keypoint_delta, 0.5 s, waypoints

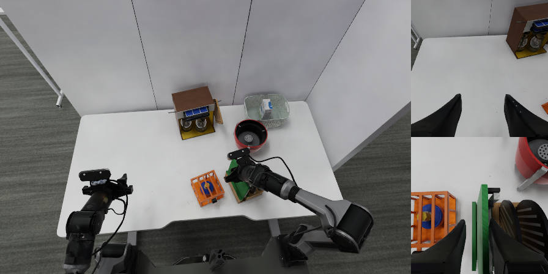R 123 879 369, -20 86 47, 93 1 38, 26. L -288 751 290, 0 63 78, 100 -2 1, 49. Camera 1035, 0 86 51, 100 0 0

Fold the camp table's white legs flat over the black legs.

R517458477498501499506500502 L500500500505500499496501500
